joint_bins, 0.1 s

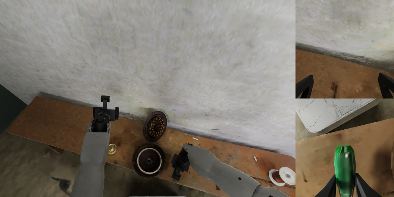R joints -11 -28 57 71 58 26 61, 320 -117 64, -24 13 -96, 47 88 0, 26. L joints -6 8 1 -96 0 39 0, 595 294 333, 78 9 -62, 1 -99 -13, 89. Torso joints -194. Base. Camera 162 59 1063, 57 0 -82, 0 -100 -1

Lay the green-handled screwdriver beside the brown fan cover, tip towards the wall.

124 134 134 117 132 131 120 0 128 128 128 128 128 128 128 252 128 128 128 128
